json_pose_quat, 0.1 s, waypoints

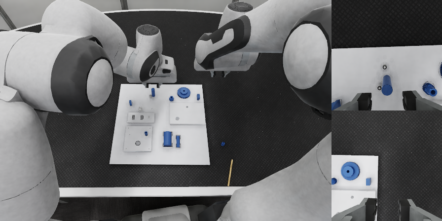R 501 -270 171, 0 0 -100, -15 -99 0, 25. L 549 -12 85, -1 0 -100, -14 -99 0, 35. Camera -11 13 809, 51 -8 -86, -14 -99 0
{"right": {"position": [0.501, -0.270, 0.171], "rotation": [0.002, 0.997, -0.075, -0.002], "gripper": 0.025}, "left": {"position": [0.549, -0.012, 0.085], "rotation": [0.001, -0.997, 0.072, 0.003], "gripper": 0.035}}

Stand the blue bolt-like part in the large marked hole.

{"right": {"rotation": [0.000, 0.997, -0.076, -0.003], "gripper": 0.026}, "left": {"position": [0.549, -0.012, 0.077], "rotation": [0.001, -0.997, 0.075, -0.003], "gripper": 0.037}}
